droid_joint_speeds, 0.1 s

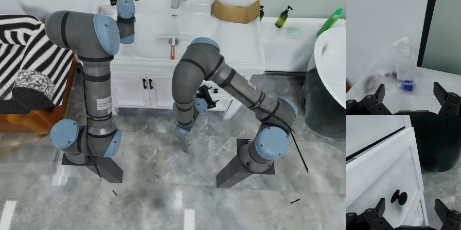R joints -25 -157 -117 -41 37 159, 448 -263 -242, 53 -73 -42, -85 -46 -27, 88. L joints -95 -126 -100 13 107 -13, 783 271 176, 83 21 -51, 27 -96 4, 87. Camera -299 -27 1120, 40 1 -92, 4 -100 1

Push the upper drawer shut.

[-0.02, -0.01, 0.03, 0.00, -0.01, -0.02, 0.00, 0.01, -0.06, 0.07, -0.01, -0.01, 0.01, 0.00]
